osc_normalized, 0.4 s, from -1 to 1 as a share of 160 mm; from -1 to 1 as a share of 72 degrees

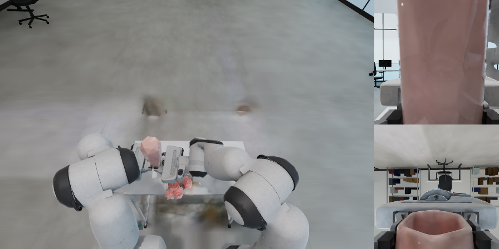R 401 200 273, 8 100 0, -100 8 0, 65. L 404 232 275, -8 -100 0, -100 8 0, 65. Camera -62 66 1134, 64 -2 -77, 0 -100 2

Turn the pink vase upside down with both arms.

[0.002, 0.002, 0.000, 0.000, 0.000, 0.000, -0.40, 0.004, -0.004, -0.002, 0.000, 0.000, 0.000, -0.42]
